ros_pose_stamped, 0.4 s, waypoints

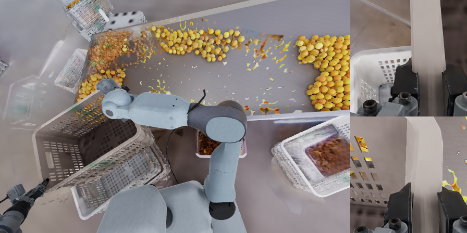R 585 85 823, 70 27 -66, 38 -93 2, 16. L 262 527 816, 69 16 -70, 24 -97 1, 13. Camera 90 -238 1429, 39 14 -91, -25 -94 -25
right_pose: {position: {x: 0.5845, y: 0.0849, z: 0.8228}, orientation: {x: -0.894, y: -0.179, z: -0.404, w: 0.072}}
right_gripper: {position: 0.0164}
left_pose: {position: {x: 0.2622, y: 0.5265, z: 0.8159}, orientation: {x: -0.916, y: -0.111, z: -0.382, w: 0.043}}
left_gripper: {position: 0.0126}

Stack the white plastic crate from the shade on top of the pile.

right_pose: {position: {x: 0.4905, y: 0.1788, z: 0.8243}, orientation: {x: -0.885, y: -0.212, z: -0.404, w: 0.095}}
right_gripper: {position: 0.0000}
left_pose: {position: {x: 0.1328, y: 0.5954, z: 0.8202}, orientation: {x: -0.909, y: -0.150, z: -0.384, w: 0.061}}
left_gripper: {position: 0.0000}
